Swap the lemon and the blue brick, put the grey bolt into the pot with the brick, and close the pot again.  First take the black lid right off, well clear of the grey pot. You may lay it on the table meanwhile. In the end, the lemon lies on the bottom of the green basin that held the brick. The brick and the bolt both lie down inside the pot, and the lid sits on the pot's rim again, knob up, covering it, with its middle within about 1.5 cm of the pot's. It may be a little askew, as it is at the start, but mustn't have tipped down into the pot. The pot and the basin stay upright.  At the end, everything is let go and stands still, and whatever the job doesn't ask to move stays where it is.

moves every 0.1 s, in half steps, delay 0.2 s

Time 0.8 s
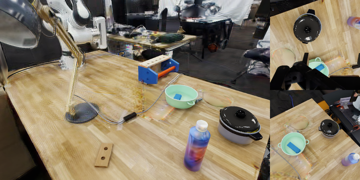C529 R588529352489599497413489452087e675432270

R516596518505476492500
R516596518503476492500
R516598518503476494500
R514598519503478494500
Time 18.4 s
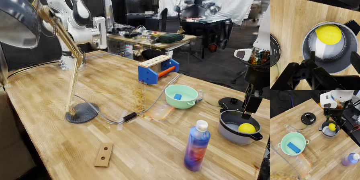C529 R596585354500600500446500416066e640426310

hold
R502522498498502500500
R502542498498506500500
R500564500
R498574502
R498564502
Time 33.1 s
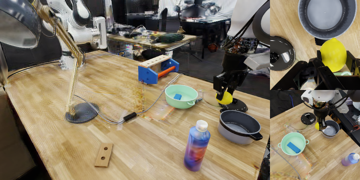C529 R586580373500600499405499468045e636428318

R475504556500554498490
R473504556500554498490
R471504554500554496490
R471502554502552496490
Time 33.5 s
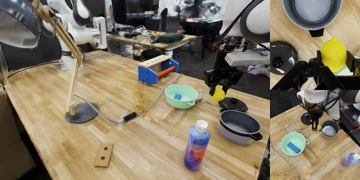C529 R582580381499600498400499501045e633430322

R469502551502552496490
R469502551502552498490
R471504552500554498490
R471504552500554498490
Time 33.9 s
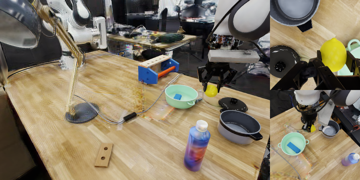C529 R579580386500600499403500525045e631431325

R469504551500554498490
R467504551500554498490
R465504549500554500490
R465504549500556500490
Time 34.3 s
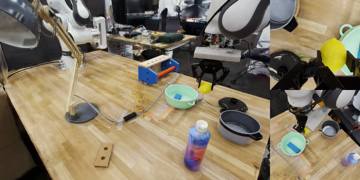C529 R576580393500600499414501551045e628434328

R465504549500556500490
R465506549500556500490
R463506549500556500490
R464508547498556502490
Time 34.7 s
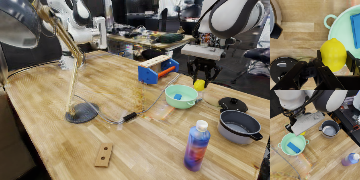C529 R572581400501600500432501573045e624436331

R471508535498540502490
R473508534498536502490
R475508530500534500490
R475508528500532500490
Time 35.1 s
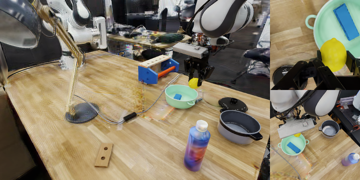C529 R569582405501600500451501587045e621439333

R478506522500526502490
R480508520498520502490
R482510518498518502490
R482512518498518502490
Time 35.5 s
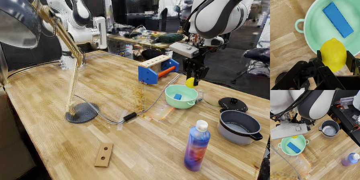C529 R567583408501600500464500593045e619441335

R482514518500518502490
R483512514500514502490
R485508511500510502490
R487504509
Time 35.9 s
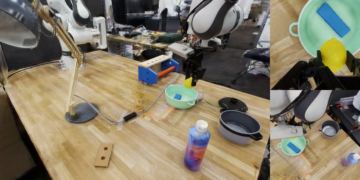C529 R566584410501600500472501596045e617442336

R489500507
R489500507
R489500505
R491500505
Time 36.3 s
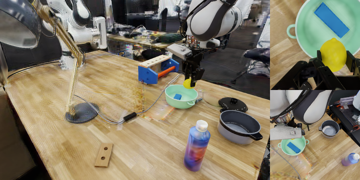C529 R566585410501600500474500597045e616443337

R494500503
hold
hold
hold
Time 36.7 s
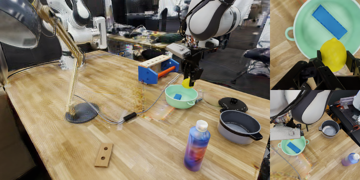C529 R565585411500600500475500597045e616444337

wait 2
R497520506
R493542513
R495562514
R495572512
R495566510
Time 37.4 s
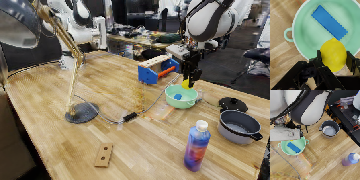C529 R565588411501600499475502597045e614446338

R495556510
R495544508
R493534505504498504490
R493524505504498504490
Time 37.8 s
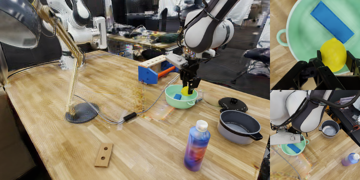C529 R566598411502600498475502597045e611451342

R493520505504498504490
R493520505503498506490
R496520504503498506490
R496520504501498506490
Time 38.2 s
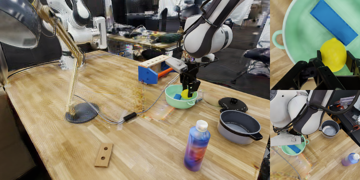C529 R566601411503600498475502597045e609452343

R498514502502498504490
R500512500502498504490
R500512500
R500512500
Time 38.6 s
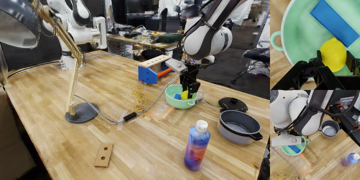C529 R566602411502600498475502597045e609453343

R500512500
R500512500
R500510500502498504514
R500510500502498504512
R500510500504498504512
R500508500504498504506
hold
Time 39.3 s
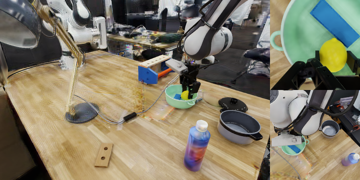C529 R566603412501600499474501597058e609454344

R500496498
R500492498
R500492498
R500492496
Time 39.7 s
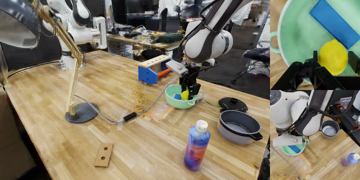C529 R566604412500600500474500597058e609454345

R500492496
R502492496
R502492496
R502494496
hold
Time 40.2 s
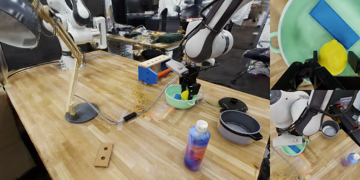C529 R566603411500600500474500597058e610454344

hold
hold
hold
R502474498
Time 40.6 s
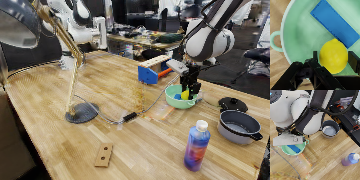C529 R566602411499600500474500597058e611451343

R505444494
R499414492498490500500
R497394490498482498500
R491410487498468496500
R487434485499458494500
R484466482499450494500
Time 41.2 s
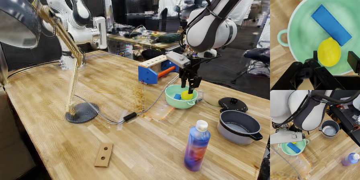C529 R563589411497600500465499594058e614447340

R481486484499448494500
R479498488499446494494
R479502492499446494494
R478502498499446494495
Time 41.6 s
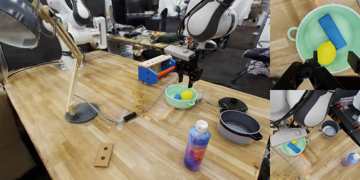C529 R559586408497600500442499581053e616444338

R476502502501448494500
R483502508501462494500
R485506511501466494500
R485508511499468494500
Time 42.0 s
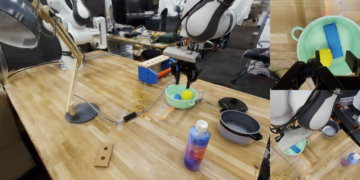C529 R556585406497600500426498567050e616444338

R483510510499468494500
R487512513499476494500
R487516513499478494500
R489522513499478492500
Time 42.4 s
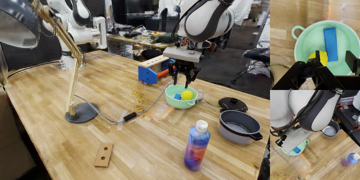C529 R554585405497600499416498554050e616444338

R489524515499478492500
R491522515501484494500
R494518518501490494500
R496514518501496494500
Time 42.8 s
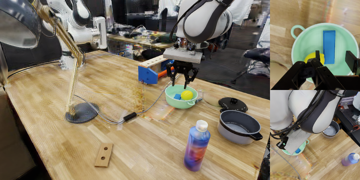C529 R552586404498600499412498547050e615445338

R496512518501498494500
R496512518501498494500
R498514518501498494500
R499512514
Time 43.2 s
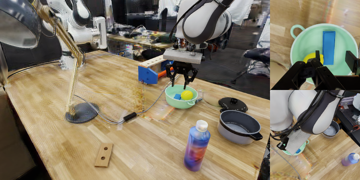C529 R552586405498600500411499545050e615446339

R499510510
R497506506
hold
hold
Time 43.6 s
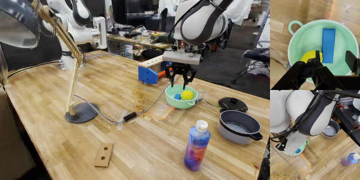C529 R552588407500600499410500544050e614447340

R500496496
R502496496
R502496496
R502496496
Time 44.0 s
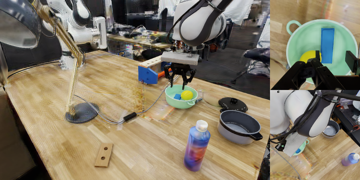C529 R552588407500600499411501545050e614448341

R502496496
R502496496
R502496496
R502496496
R502496496
R502496496
R502498496
R504498496
R504500496
R502500498
hold
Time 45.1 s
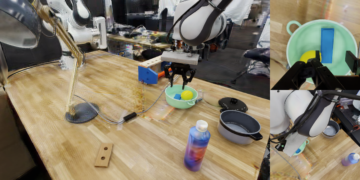C529 R552588407500600499411501545050e614447341

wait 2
R495522506
R489542511
R491564511
R489576511
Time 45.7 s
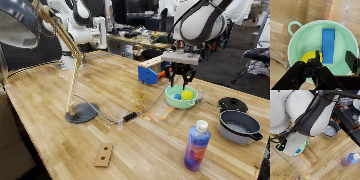C529 R552588406501600499411501545050e613448341

R487574515
R484568517
R482558518
R482550520
